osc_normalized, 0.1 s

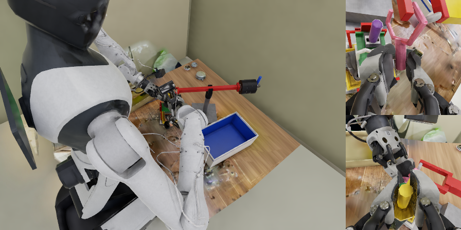R 321 4 280, 16 95 -26, 98 -12 16, 13. L 336 63 189, 42 -78 -46, -69 -60 41, 13. Camera -6 -477 919, 35 47 -81, 80 -60 0

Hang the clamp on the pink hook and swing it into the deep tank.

[0.000, 0.000, 0.000, 0.000, 0.000, 0.000, 0.82, -0.021, 0.014, 0.029, 0.058, 0.093, -0.015, 1.00]
